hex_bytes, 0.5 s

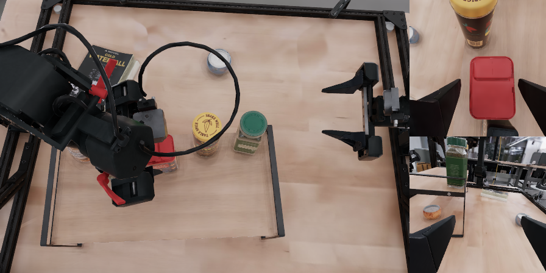R 253 592 261, -99 13 8, 6 -12 99, 80. L -81 530 160, 43 90 9, 16 2 -99, 71. Camera 751, 1 94 33, 100 -1 0

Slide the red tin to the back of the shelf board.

8008008008008008000007E58008388017F380990A
